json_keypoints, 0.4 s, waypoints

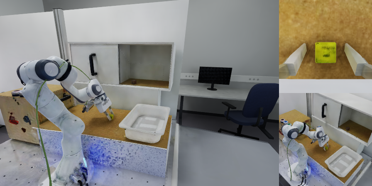R 359 -94 21, 5 -43 -90, -98 -18 3, 78. Camera -616 -633 561, 92 28 -29, 29 -96 0
{"arm": {"points": [353.0, -42.2, 129.5, 406.6, -84.8, 19.5, 310.6, -102.3, 22.8]}}

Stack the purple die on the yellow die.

{"arm": {"points": [394.4, -73.0, 225.2, 441.9, -107.0, 109.6, 344.4, -103.8, 109.8]}}
